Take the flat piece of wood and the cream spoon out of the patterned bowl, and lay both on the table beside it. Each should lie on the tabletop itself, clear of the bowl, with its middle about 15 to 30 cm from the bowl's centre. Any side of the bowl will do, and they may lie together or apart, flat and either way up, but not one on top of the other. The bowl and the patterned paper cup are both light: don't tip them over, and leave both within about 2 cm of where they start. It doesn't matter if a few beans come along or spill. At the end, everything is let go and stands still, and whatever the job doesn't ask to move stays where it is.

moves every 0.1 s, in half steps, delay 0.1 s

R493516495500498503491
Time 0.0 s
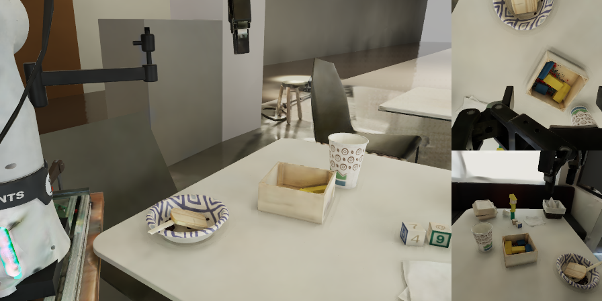C520 R504520414507599489497511599088e397423365

R486530491501498504491
R473564481501496510494
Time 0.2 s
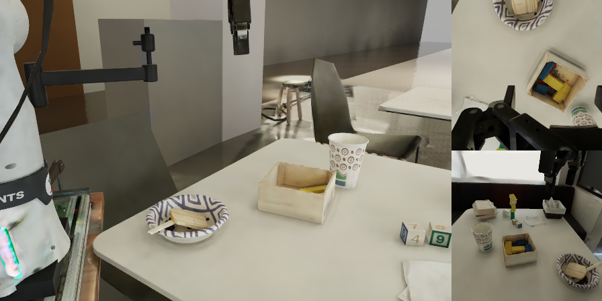C520 R503520414507599489497511599083e397423365

R462594472503492513500
R452620467505492514500
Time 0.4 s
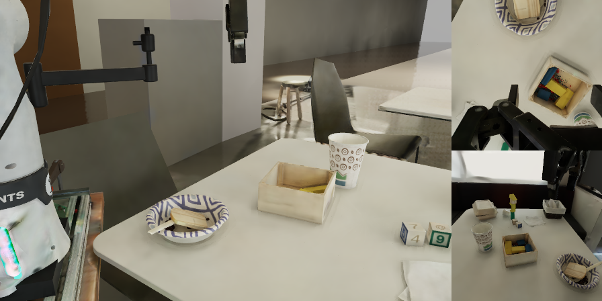C520 R502524412505599488497512599079e398423365

R446636463506492516500
R440642462506492516500
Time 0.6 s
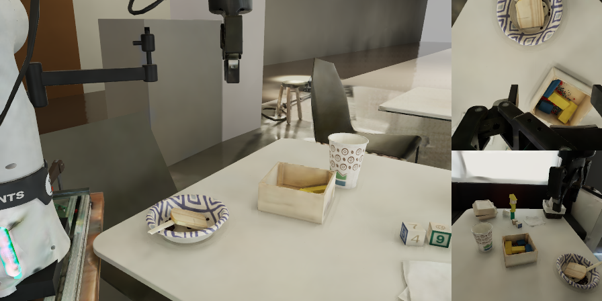C520 R498533409501599488495512599079e399423365

R440644462506490516500
R440644465507490517500
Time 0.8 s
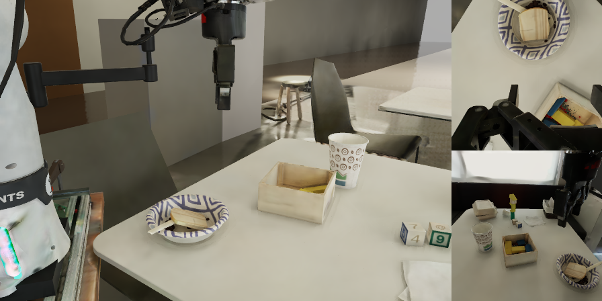C520 R494544406497599488492511599079e402422365

R441644467507490520500
R447640470507490523500
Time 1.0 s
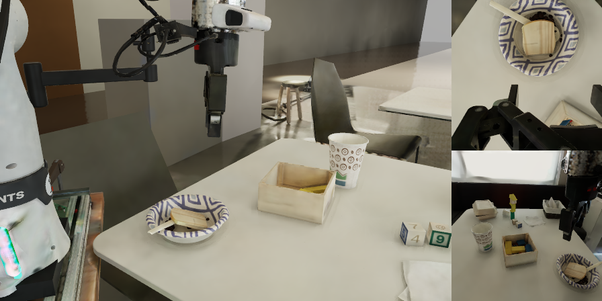C520 R489554403493599489490510599079e406422366

R451638474507490526500
R464616484507490523500
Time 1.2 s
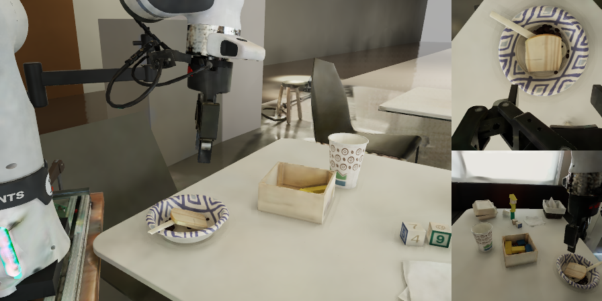C520 R485564400488599489486509599079e413421368

R476596491507492520500
R490562498506496513500
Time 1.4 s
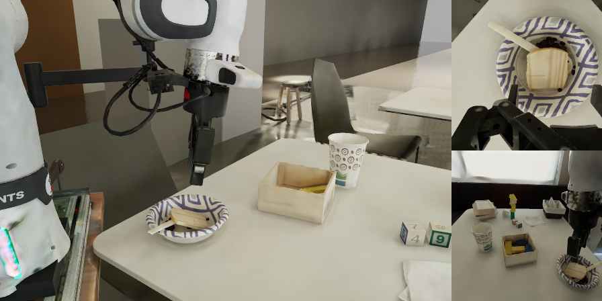C520 R481575398482598490483507598079e424421371

R501532502504498507500
R510510505
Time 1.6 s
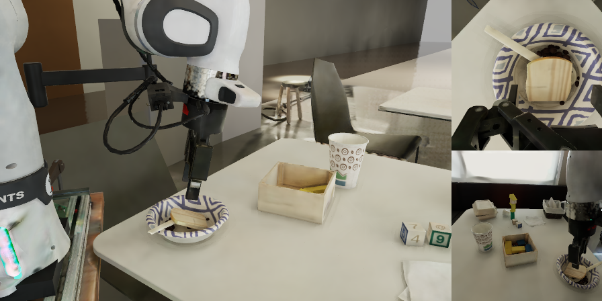C520 R479578398479597490482506598079e428421372

R514500507
R514496504
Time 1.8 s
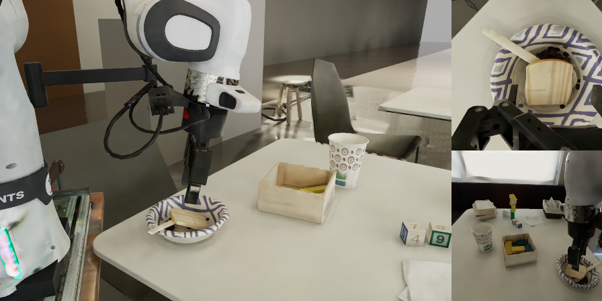C520 R479579398478597490482506598079e430422372

R513496502
R510498502
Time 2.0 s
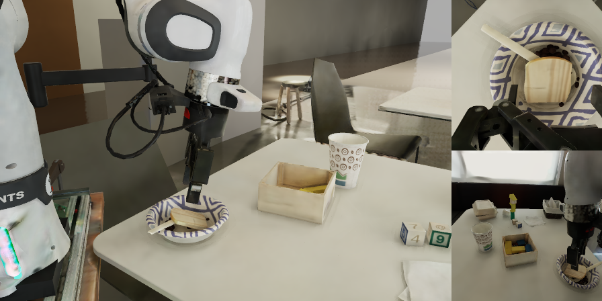C520 R480579398479597490482506598079e430422372

R506498500
hold
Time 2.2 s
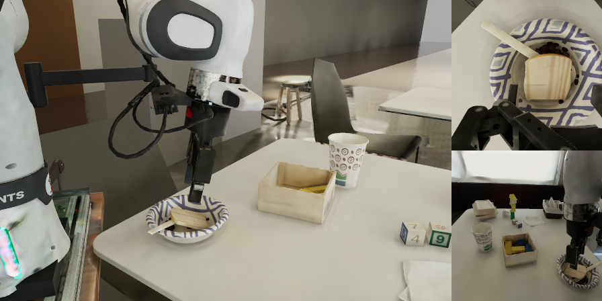C520 R481579398479597491481505598079e430422372

hold
hold
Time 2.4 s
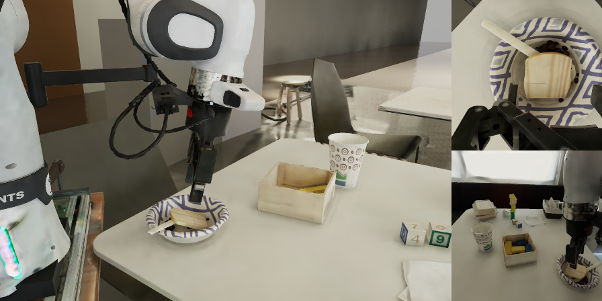C520 R481579398479597491482505598079e431422372

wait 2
R496522498
R492540497
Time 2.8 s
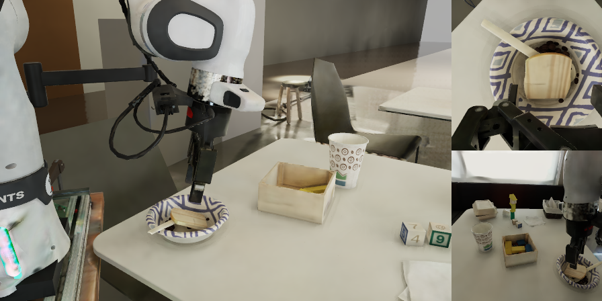C520 R481579398479597491482505598079e431422372

R492554497500500503500
R490546495
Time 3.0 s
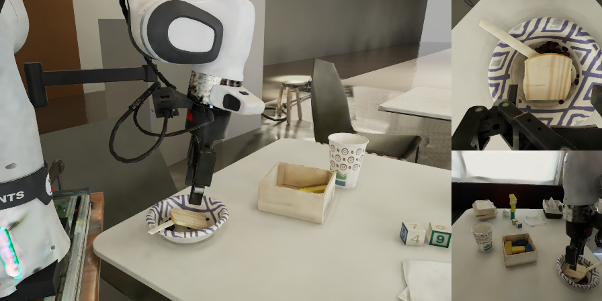C520 R480582398478597492482504598079e434422373

R492544494
R496536495
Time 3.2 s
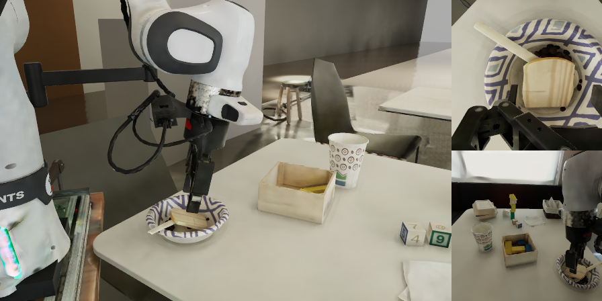C520 R479585398476597492482504598079e438423374

R499532496
R500528494
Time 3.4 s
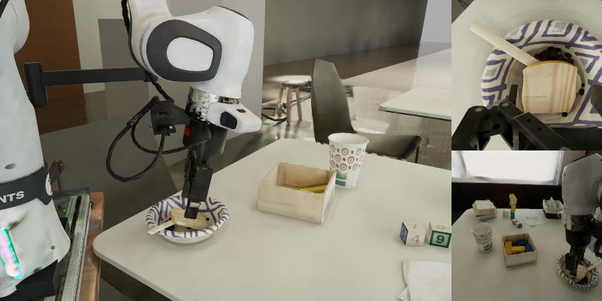C520 R479587398476597492482503598079e440424375

R500524494
R502520496
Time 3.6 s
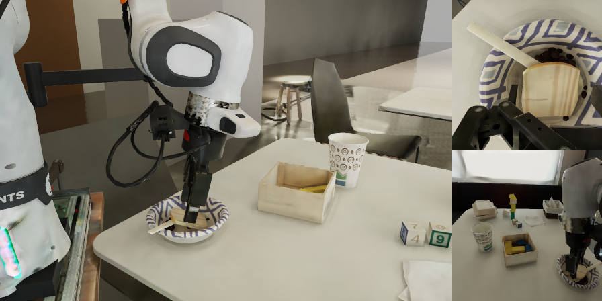C520 R478589398476597492482503598079e443425375

R502518496
R502518496
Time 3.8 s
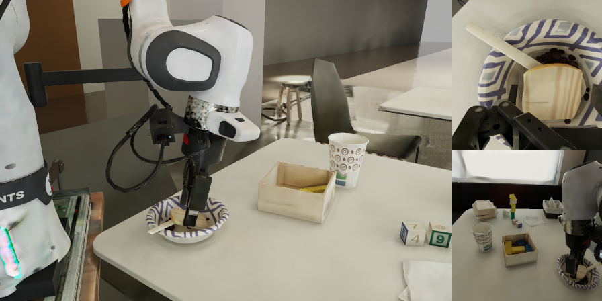C520 R478590398476597492482503598079e444425376

R502518496
R502512499
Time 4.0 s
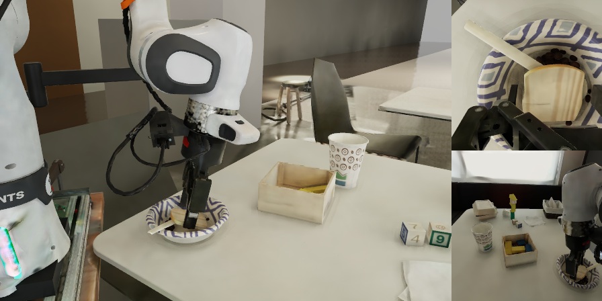C520 R478591397476597492481503598079e446426376

R502508499
R503504500
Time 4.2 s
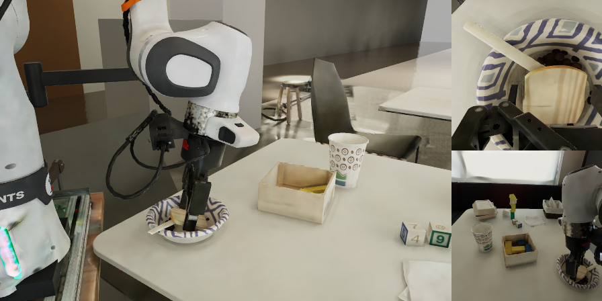C520 R478592397476597492481503598079e447426376

R504502499
R504502499
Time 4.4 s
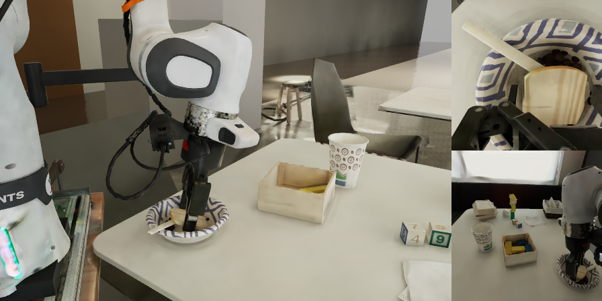C520 R478592397476597492481503598079e447426376

R504502499
hold
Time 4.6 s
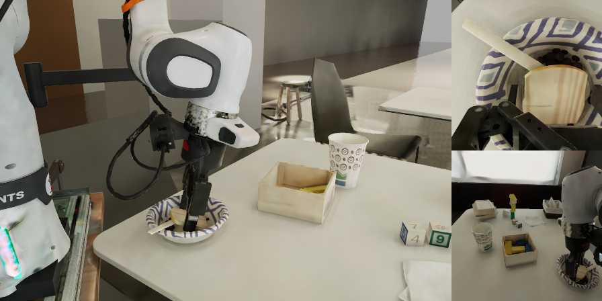C520 R478592397477597492481504598079e447427376

hold
hold
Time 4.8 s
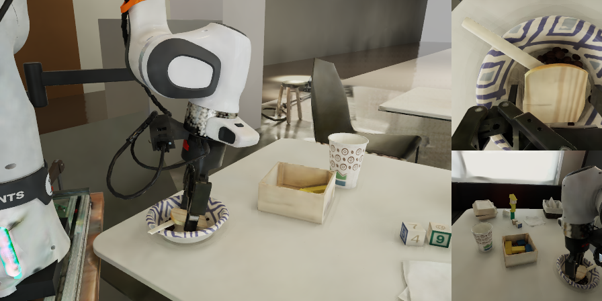C520 R478593397477597491482504598079e448427376

hold
hold
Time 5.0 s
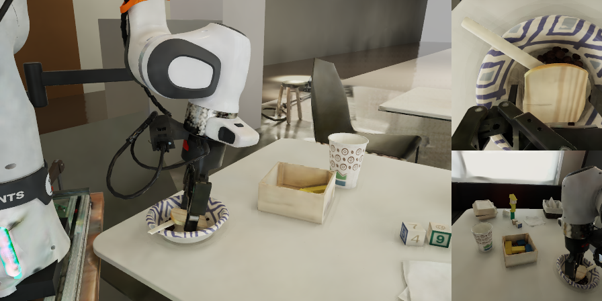C520 R478593397477597491482505598079e448427377

R499498498500500500460
R499498498500500500460
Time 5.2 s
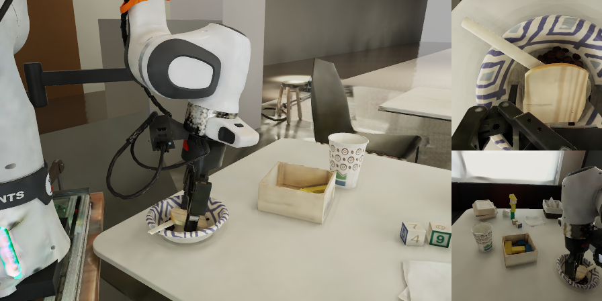C520 R478593397477597491482505598078e448427377

R499498498500500500460
R499498498500500500460
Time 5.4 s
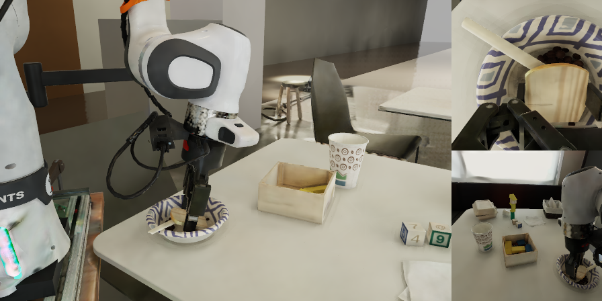C520 R478593397477597491482505598065e448427377

R497498500500500500460
R497498500500500500460
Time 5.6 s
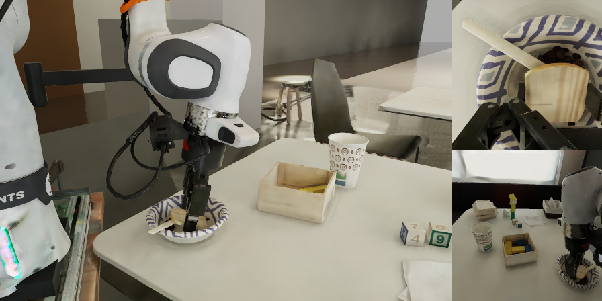C520 R478593397477597491482505598064e448427377

R497498500500500500460
hold
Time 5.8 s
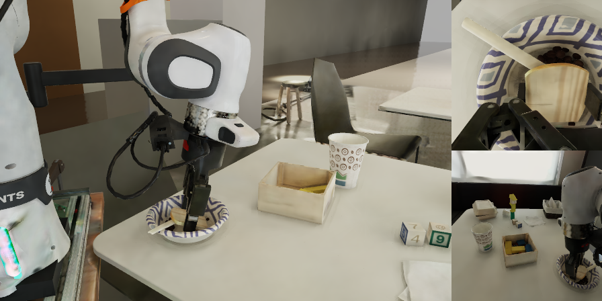C520 R478593397477597491482505598064e448427376

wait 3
R497488500
R496476498
R502456499503500492490
R507436499504500486490
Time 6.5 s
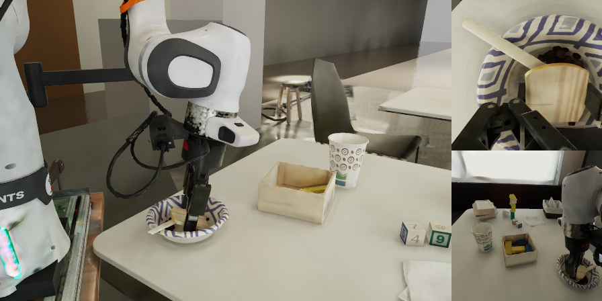C520 R479592397478597491482505598064e447426376

R516422500507498481490
R521416500507496478490
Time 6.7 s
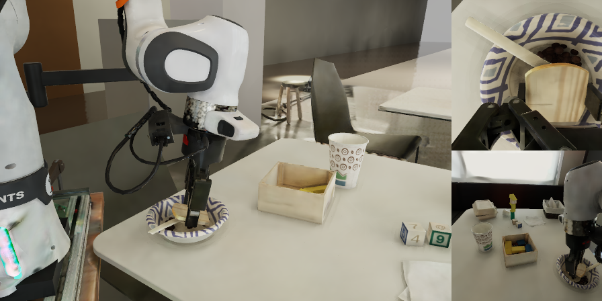C520 R480588398482598493483504598064e441424375

R511434498507496483490
R502456499503496492490
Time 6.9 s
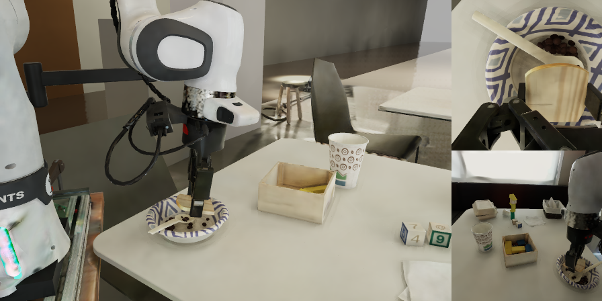C520 R482584398487599494483504599064e435423373

R493476498
R491488502
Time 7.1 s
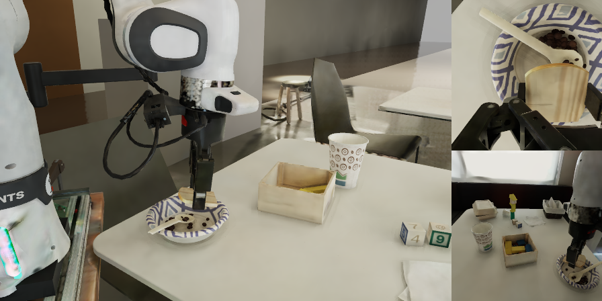C520 R483581397490599495483504599064e430421372

R491492505
R491494505
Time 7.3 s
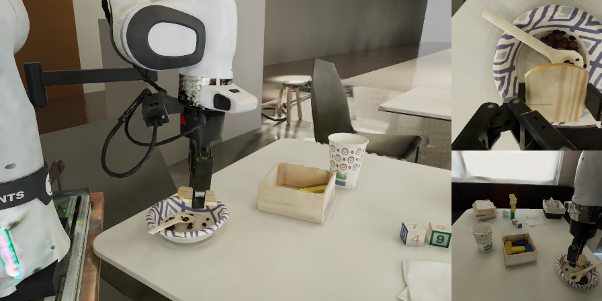C520 R483581397490599495483504598064e429421372

R494494505
R497494505
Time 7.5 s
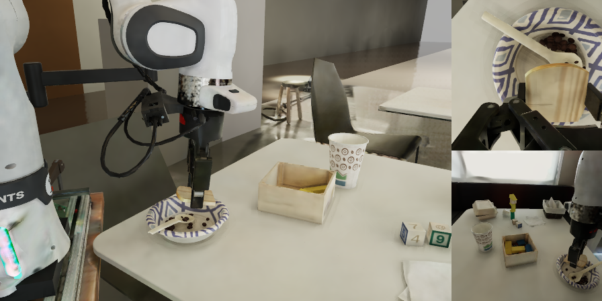C520 R482580397489599495482503598064e428421372

R500496503
hold
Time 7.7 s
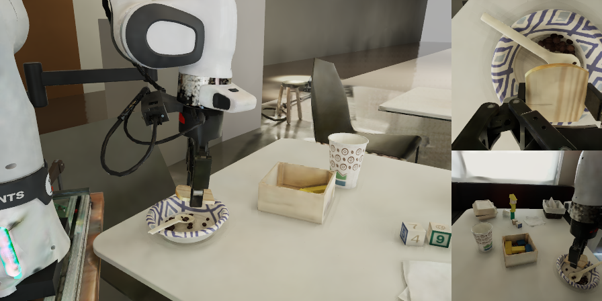C520 R482580397489599495482503598064e428421372

hold
hold
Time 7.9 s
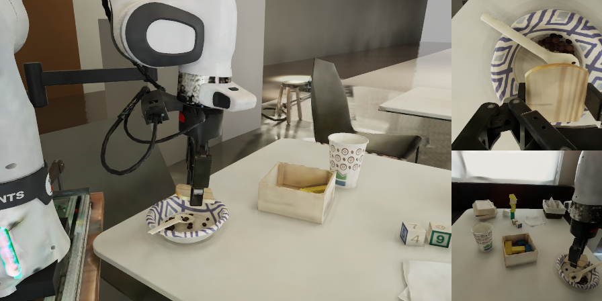C520 R482580397489599495481503598064e427421372

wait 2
R513502475502494496490
R526502453503488495490
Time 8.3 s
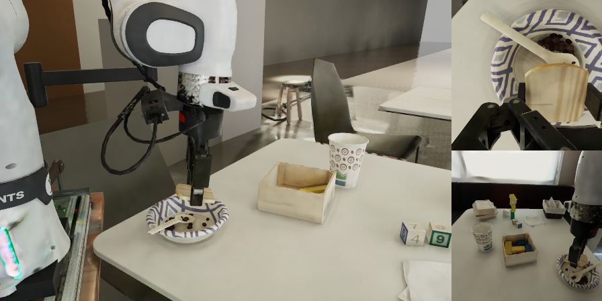C520 R482580397489599495481503598064e427421371

R550502408505476490490
R572502370507466486490
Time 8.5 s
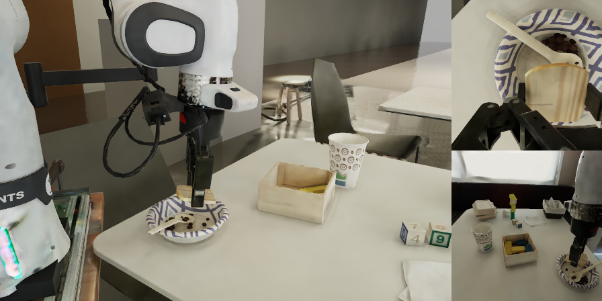C520 R483580395490599496478502597064e427421371

R586504344508460485490
R588508334508458485490
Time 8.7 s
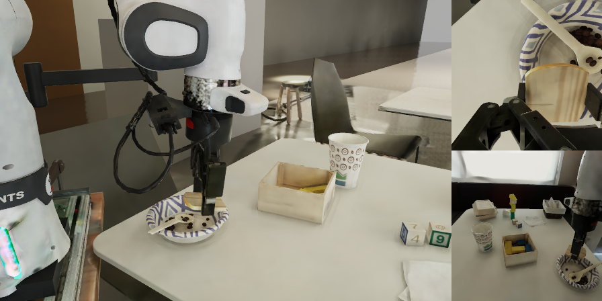C520 R488579386492600497470500595064e428421369

R585534342508452482490
R583562352507446481490
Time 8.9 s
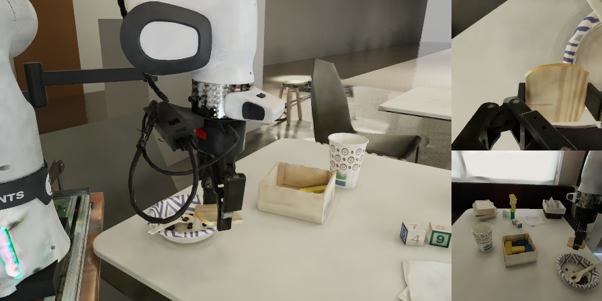C520 R494579374497600500460499592064e430421366

R565590392507448483490
R549610425504452486490e688562478
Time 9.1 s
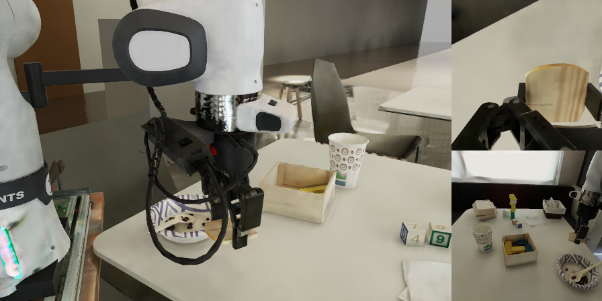C520 R499581365502600503450498587064e434422364

R537604454501464492490e672562474
R526594475499476496490e648560465
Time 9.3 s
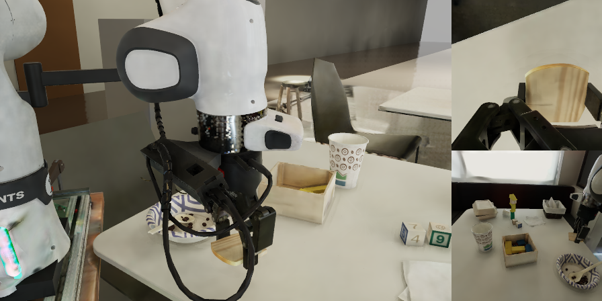C520 R501585360505600504442499581064e442424364

R519574486499486498490
R519554491499494498490
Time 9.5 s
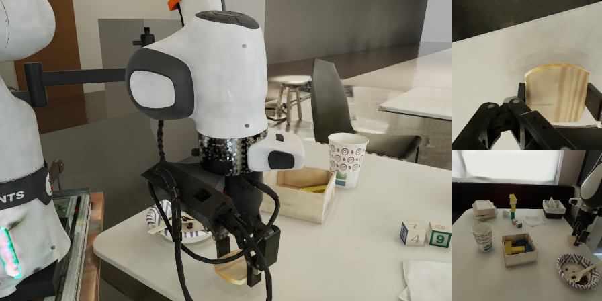C520 R502591359505600505436500577064e451427363

R519532494
R519520494
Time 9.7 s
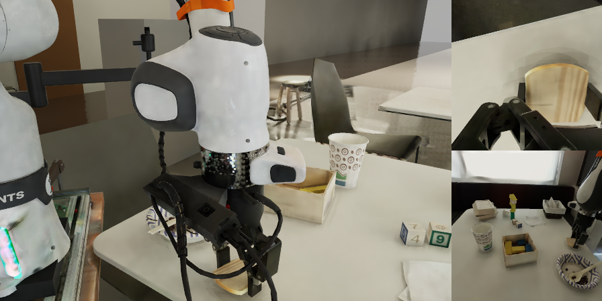C520 R502594359505600505435499576064e456429361

R516514494
R515510492
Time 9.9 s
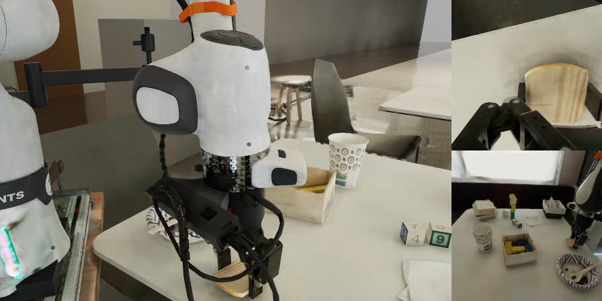C520 R502595359505600505435499576064e457430361

R513510491
R513512491
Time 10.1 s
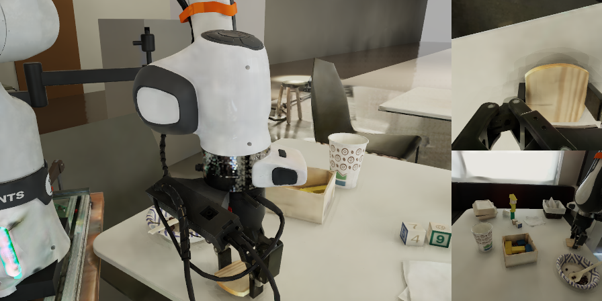C520 R502595359505600505435499576064e457430361

R511512491
R508510493
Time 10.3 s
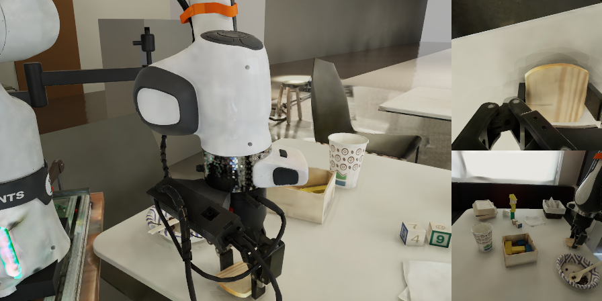C520 R503595358506600504435500576064e458430360

R503508497
R503504500
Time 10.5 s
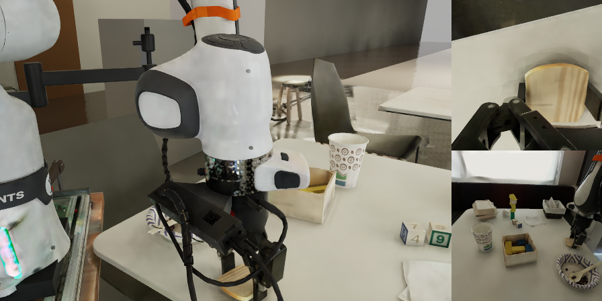C520 R504596358506600504435501576064e459431360

hold
hold
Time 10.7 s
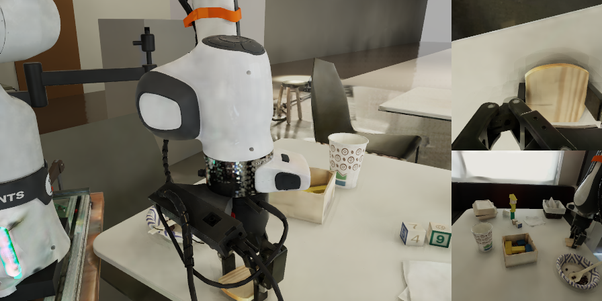C520 R504596358506600504435501576064e459431359

R501500502500500500519
R501500502500500500519
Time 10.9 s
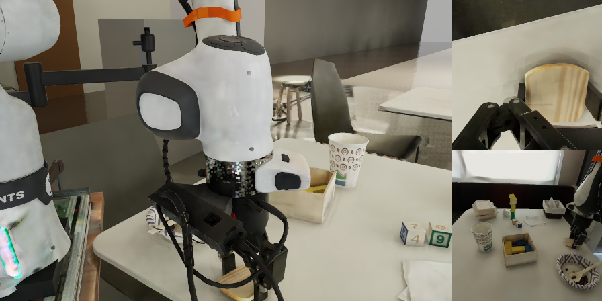C520 R504596358506600504435501576064e459431359

R501500502500500500519
R498500501500500500512
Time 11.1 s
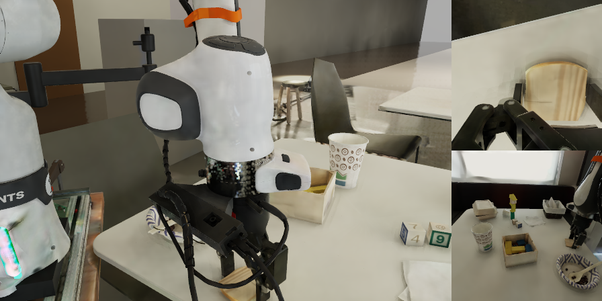C520 R504596358506600504435501576076e459431359

hold
hold
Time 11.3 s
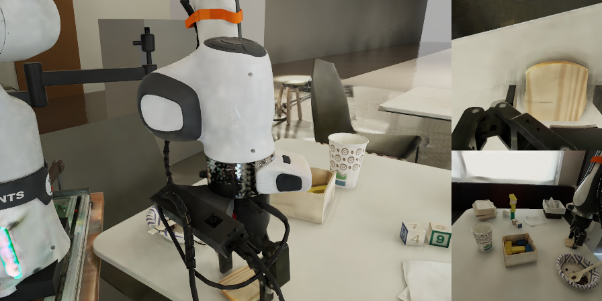C520 R504597358506600504435501576083e460432359

R497496500
R499496498
R499496498
R499496498
R499496498
R499496498
R499472498500498500500
R499450498498496501500
R480418520491482508460
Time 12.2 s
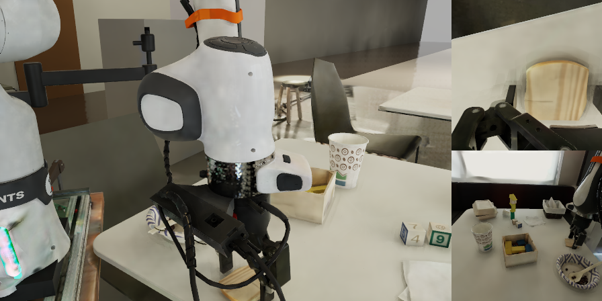C520 R505596357506600504435501576083e458431361

R462394544483466515460
R425404590479462519460e322438513
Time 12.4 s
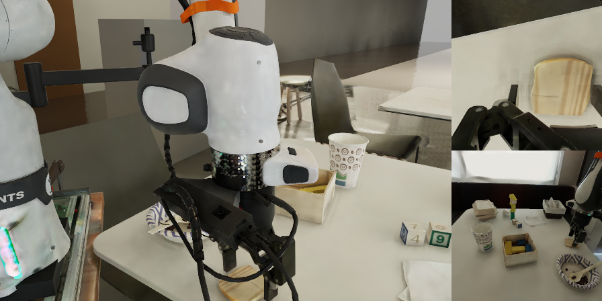C520 R506593356505600502432502573075e455429362

R389418625476458518466e325448505
R364436642472458519476e341458507
